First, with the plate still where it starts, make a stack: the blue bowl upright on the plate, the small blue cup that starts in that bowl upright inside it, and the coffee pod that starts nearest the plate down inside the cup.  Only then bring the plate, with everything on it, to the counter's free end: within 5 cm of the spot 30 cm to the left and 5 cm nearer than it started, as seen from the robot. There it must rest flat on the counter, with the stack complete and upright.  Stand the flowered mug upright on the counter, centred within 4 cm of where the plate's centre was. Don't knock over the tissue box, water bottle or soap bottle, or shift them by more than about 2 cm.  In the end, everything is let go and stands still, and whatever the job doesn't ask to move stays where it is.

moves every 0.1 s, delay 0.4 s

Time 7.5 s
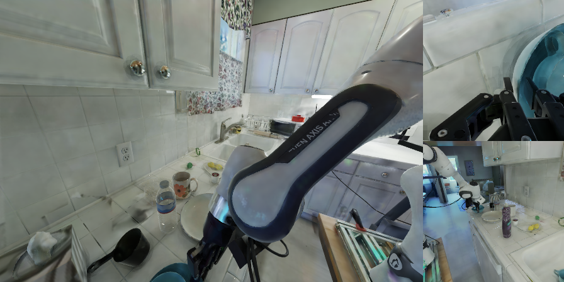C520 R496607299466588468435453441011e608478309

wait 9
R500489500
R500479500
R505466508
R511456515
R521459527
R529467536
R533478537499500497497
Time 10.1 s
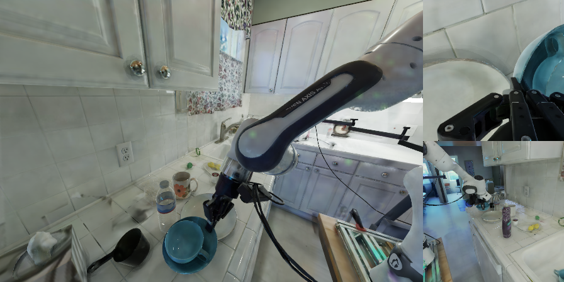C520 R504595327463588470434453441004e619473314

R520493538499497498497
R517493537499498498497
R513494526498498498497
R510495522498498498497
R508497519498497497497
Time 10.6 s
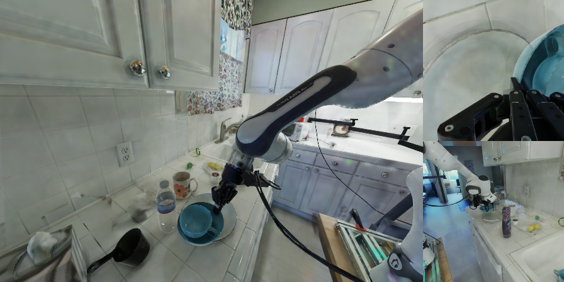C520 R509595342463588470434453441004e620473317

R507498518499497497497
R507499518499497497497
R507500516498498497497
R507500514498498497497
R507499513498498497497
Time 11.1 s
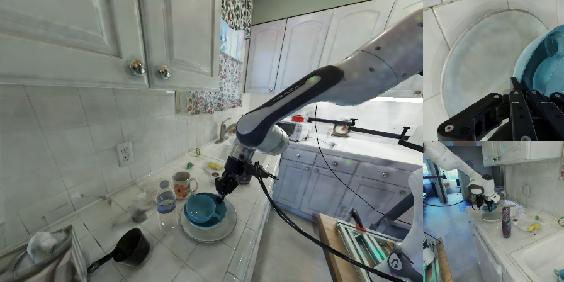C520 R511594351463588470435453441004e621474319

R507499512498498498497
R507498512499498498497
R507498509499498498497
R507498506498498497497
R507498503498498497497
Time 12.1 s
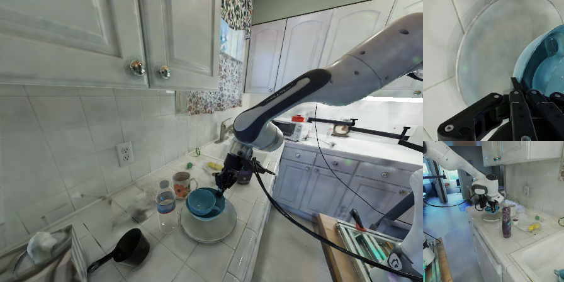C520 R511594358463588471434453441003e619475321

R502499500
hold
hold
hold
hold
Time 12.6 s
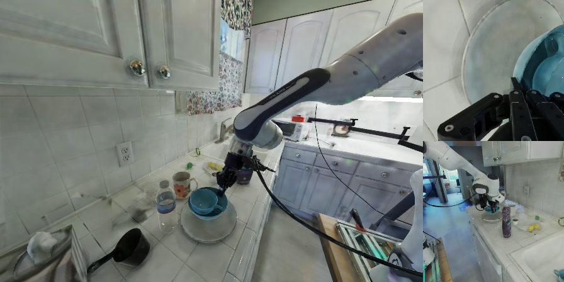C520 R513594359465588469435453440003e619475322

R500509501
R501516503
R501521504
R500520505
R499519506
R496516506
R495514506501501503497
R494512506501501503497
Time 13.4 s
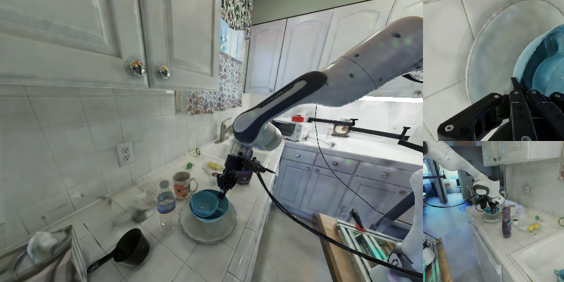C520 R515598358468589468434454440003e617475322

R494512505502501503497
R494512505502501504497
R495511505502501504497
R495508504502501504497
R495506504502500503497
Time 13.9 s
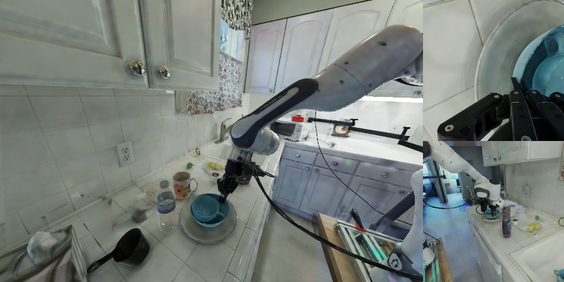C520 R515602359469589467433454441003e615477324

R495504504502500503497
R495502504502500503497
R495502503502500503497
R495502503502500503497
R496502502502501503516
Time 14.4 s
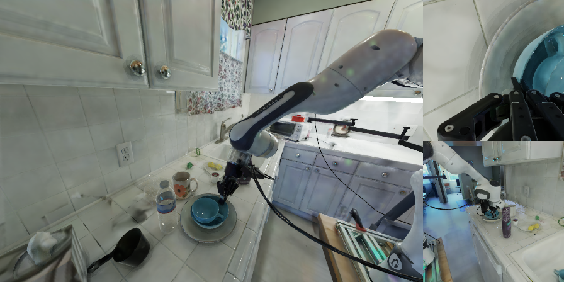C520 R515605359468589467433454441003e613478324

R498502501501501502516
R500502501501500501515
R502502500500500500505
R503502500
R502502499
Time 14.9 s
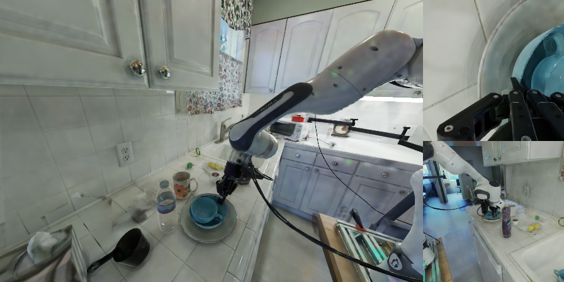C520 R513605360466588468434453441014e613478325

R502501499
R502501498
R502500499
hold
hold
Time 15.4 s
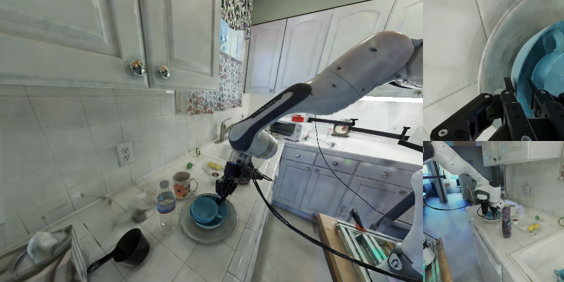C520 R513605360466588468435453441020e613478325

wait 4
R505488504
R509476508
R509466522503501497506
R510460534504502494506
R505465541505504490525
R499474545505505488520
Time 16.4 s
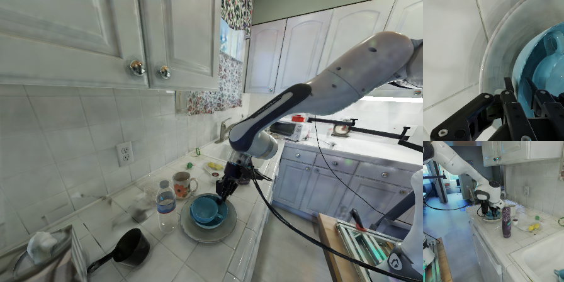C520 R513604361465588469434453441020e614478325

R495484546505505486519
R492493548506506485529
R490500551507506484520
R489504553507507484519
R489507554507507483525
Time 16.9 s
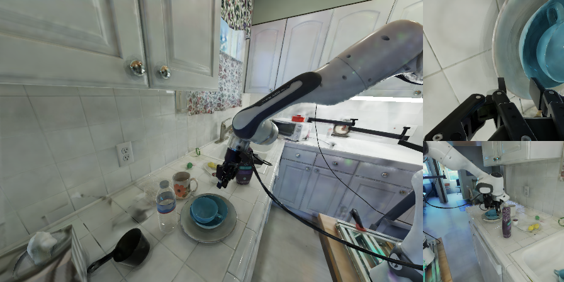C520 R515593375470593478430463439044e616477325

R490508553508507483516
R491508550508506484515
R492507540506505487506
R494510532505504488500
R496512527504504489500
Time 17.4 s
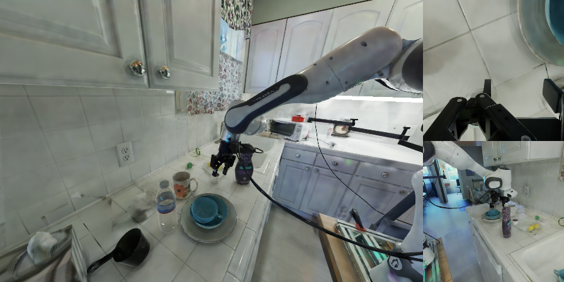C520 R513592393482598489422479442073e610481329

R498513523504504490500
R499513520504503491500
R500511517503503491500
R500509514503503492500
R500507513503503492500
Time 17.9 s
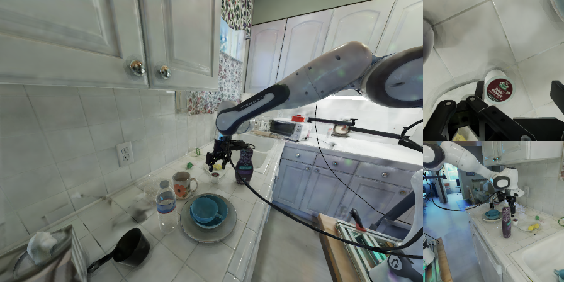C520 R511595404491599495418490444079e602487334

R501506512503503492500
R501506512503503492500
R502505511503502493500
R502503509502502493500
R502502506502502494500
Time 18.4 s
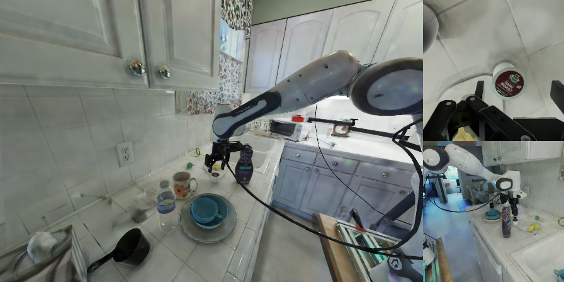C520 R510599408494600498417494445079e599491335

R502500505502502494500
R502500504502502494500
R502500504501502494500
R501500503501502495500
R500501503501501497500
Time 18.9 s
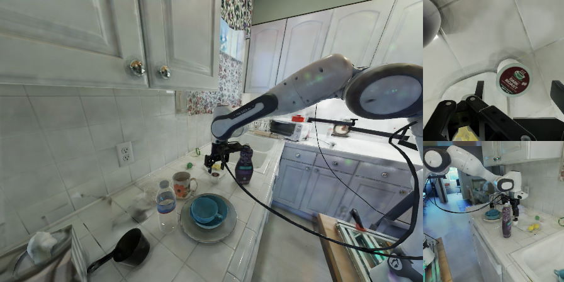C520 R510600410495600499417495445079e597493336

R500501502
hold
hold
hold
hold
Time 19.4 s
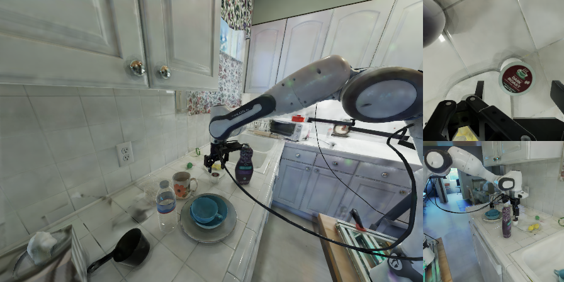C520 R510600411500600500416501447079e596494336

hold
hold
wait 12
R501501498
hold
hold
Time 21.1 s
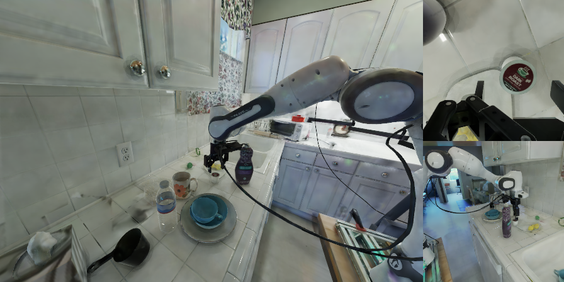C520 R510600411501600501415501447079e595494336

hold
hold
hold
R499506500
R499511499
R499514499
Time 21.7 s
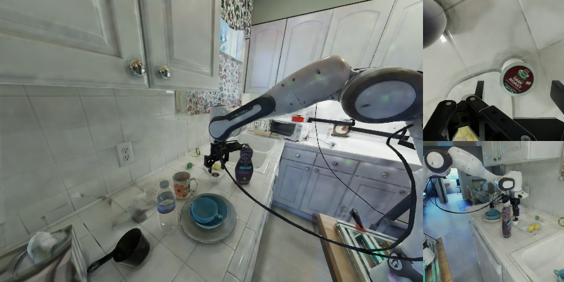C520 R511600410501600500415501447079e595494336

R497515500
R496514502
R494515504
R494515505
R493516505
R493514506
R493512506
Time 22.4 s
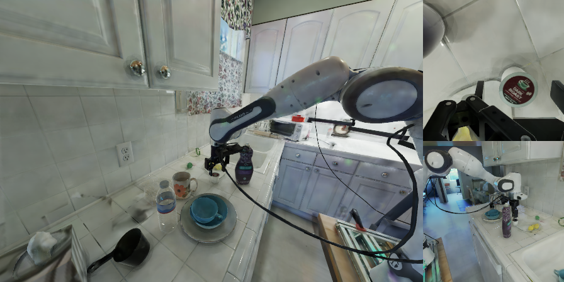C520 R512603408502600499416501446079e595494336

R493509507
R493508507
R493507507
R493507507
R494507506
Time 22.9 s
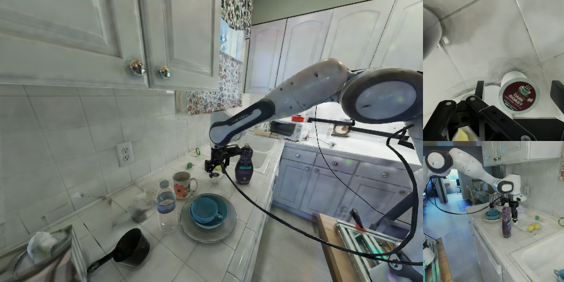C520 R512605408502600499416501446079e595494336

R495505505500500501460
R496503504500500501460
R496500503500500500460
R497498502500500500460
R497498501500500500460
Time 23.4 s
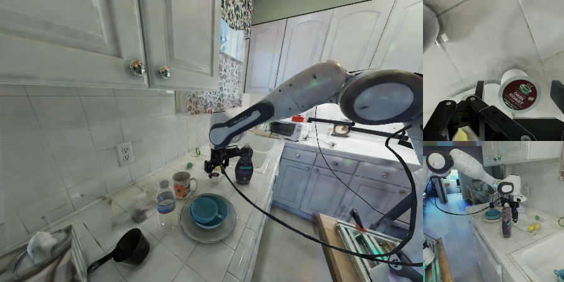C520 R511607409501600500416501446076e594495336

R499499500499500500460
R501500499499500500460
R502500499499500499460
R502499498
R502499498
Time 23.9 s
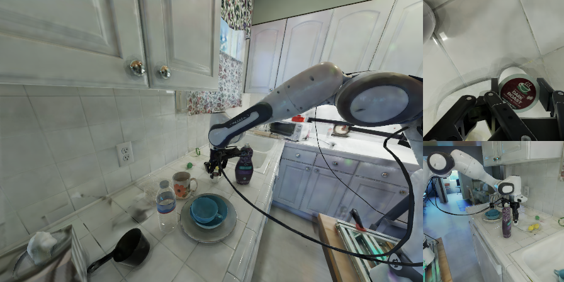C520 R510607410500600501415500447049e594496336

R502499498
R502499498
hold
hold
hold
hold
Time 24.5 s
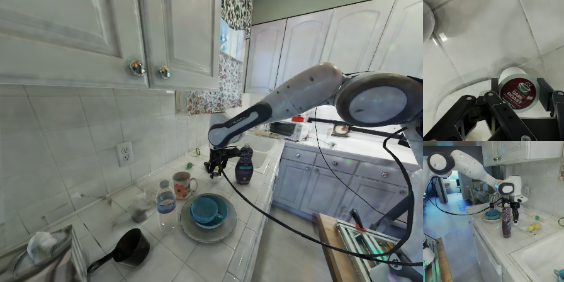C520 R510607409500600500415500447049e594496337

R500486500
R500473500
R503458489
R507447478
R509453464
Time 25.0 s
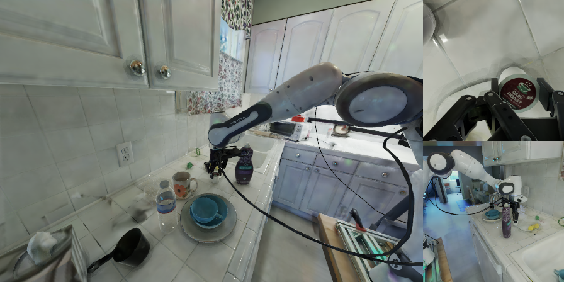C520 R510607409501600499415500447049e594495336

R510462453
R512475446
R514487457
R513492456
R511494456502502499490
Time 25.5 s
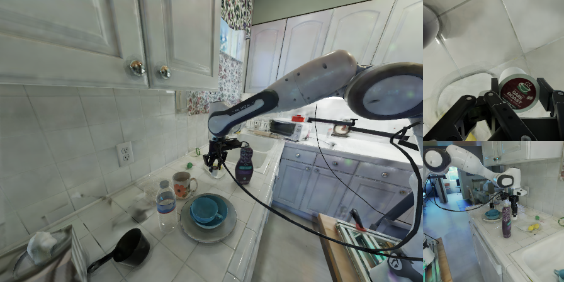C520 R508592404499600499416499445049e598491333

R508494452502502500490
R507494461503502500490
R504494460503503501490
R502495459503503502490
R499496455503503502490
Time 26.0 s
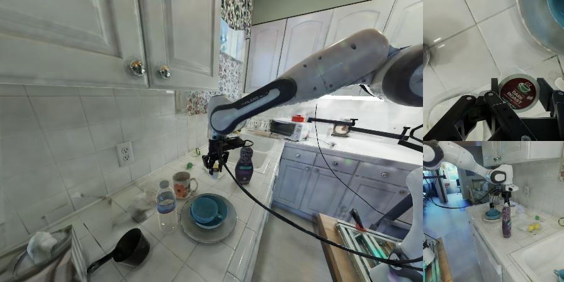C520 R509589388501600497417500445049e603484327

R500497465503502502490
R498497464504502502490
R495497463504503502490
R493497460504503502490
R495497466503503502490
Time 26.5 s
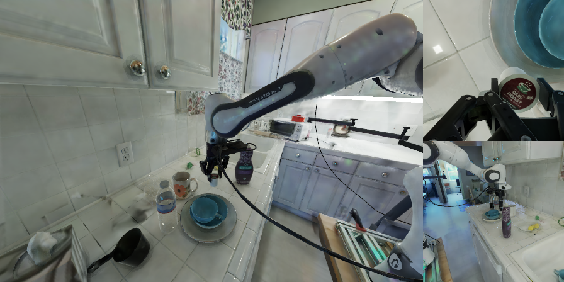C520 R507587372502600497417500445049e606481322

R495498470503502502490
R495498477503502502490
R496499480503503502490
R496499483503503502490
R496498485504503502490
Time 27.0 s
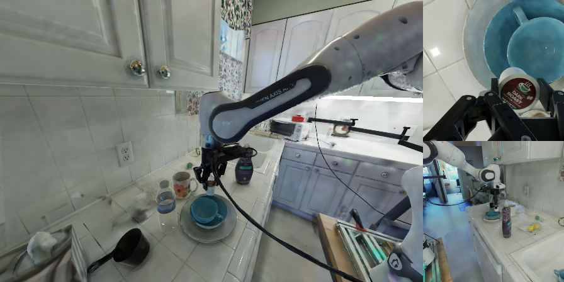C520 R503586359502600497417500445049e606480318

R497498488504502502490
R497498490504502502490
R496498491503502502490
R496498492503503502490
R495497492503503502490
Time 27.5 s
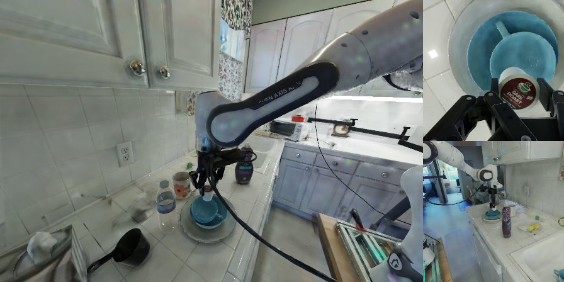C520 R501586353502600497417500445049e606480317

R496497494503503502490
R497498496503502502490
R499498499503502502490
R499499500503502502490
R499499500503502502490
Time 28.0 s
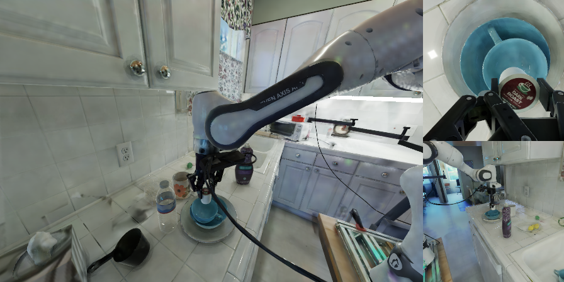C520 R499586350502600497417500445049e606480316

R499499500503502502490
R500499500503502502490
hold
R504500499
R505500500
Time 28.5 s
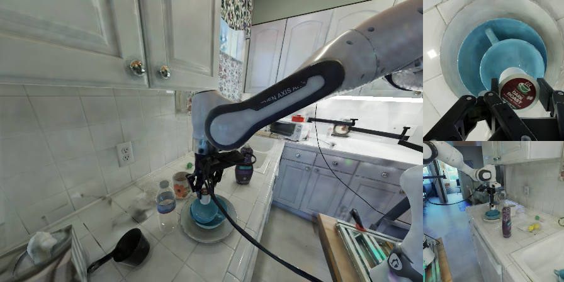C520 R499585349501600498416500445049e606480316

R506514499
R505525498
R504533497
R502529497
R499527498
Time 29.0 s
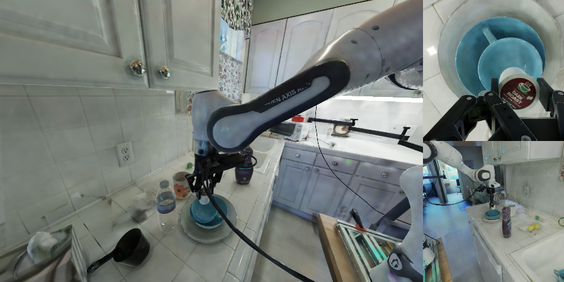C520 R499586349500600500416500446049e607479315

R496524500
R495522501
R494520501
R493518501
R493517501
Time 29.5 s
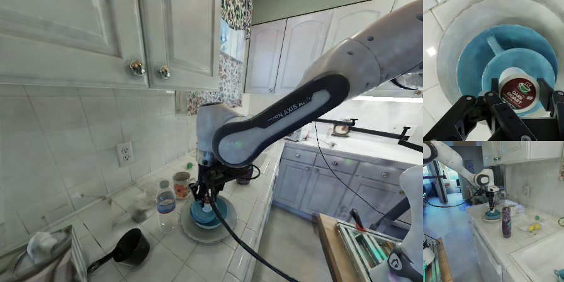C520 R501594348500600501416500446049e606480315

R493516500
R493516500
R493515500
R493512500
R493510500
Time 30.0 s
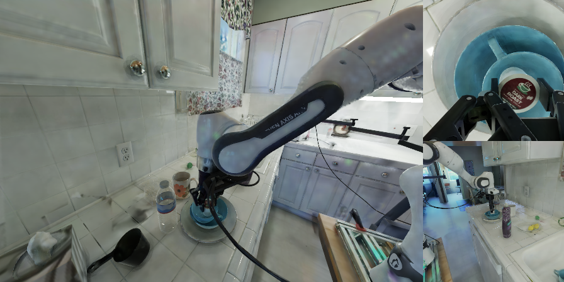C520 R502599348500600501416501446049e604481315

R493508499
R493507499
R493506499
R493504499
R494501500499500500514
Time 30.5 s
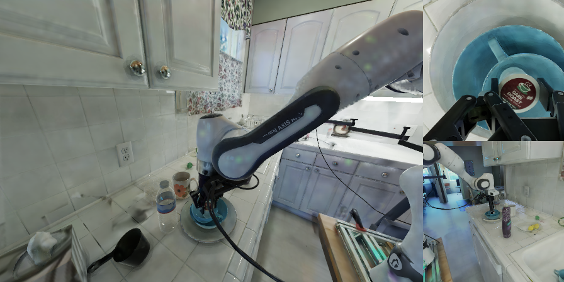C520 R502601348500600501416501446049e603482315

R496501500499500499508
R498500500499500499508
hold
R502498500
R504498500
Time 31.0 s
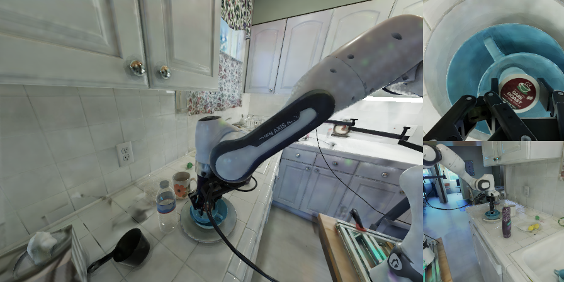C520 R500603348500600501415500447055e602483316

R504498500
R504498500
R503498500
R502498500
R502498500
